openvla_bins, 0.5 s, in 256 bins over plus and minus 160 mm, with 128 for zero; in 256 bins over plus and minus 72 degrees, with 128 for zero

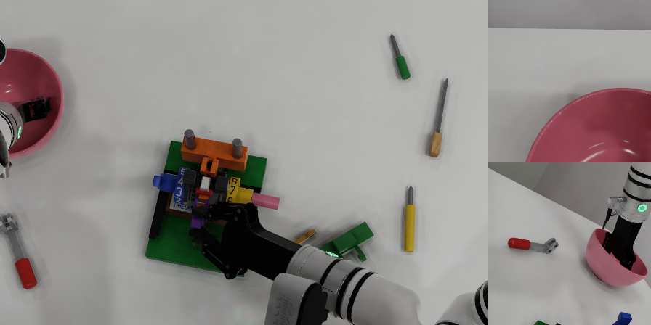R -50 72 954, -79 -31 53, 16 -94 -31, 22. L -300 -72 1072, -12 -20 97, 98 -17 8, 57. Camera 1035, 0 -30 -95

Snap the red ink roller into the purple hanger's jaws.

128 128 128 128 128 128 94 127 127 135 128 128 128 69
